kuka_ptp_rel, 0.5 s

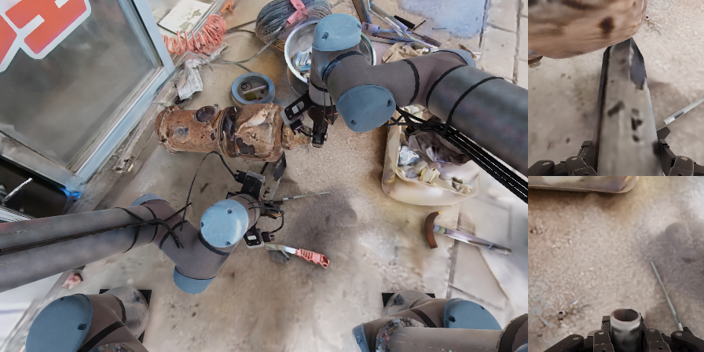R joints 105 -84 106 -109 -94 -62, 448 -140 174, -3 -7 -100, -98 21 1, 27. L joints -128 -99 -142 -2 98 -195, 309 21 63, 44 -17 -88, -35 -94 1, 69. Camera 71 -3 757, 41 1 -91, 1 -100 -1

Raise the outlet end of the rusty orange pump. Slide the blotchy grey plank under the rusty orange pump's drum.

R: GRIP(0.0)
L: PTP_REL {A1 0.73, A2 -4.93, A3 2.44, A4 4.29, A5 0.45, A6 0.36}
L: GRIP(29.1)
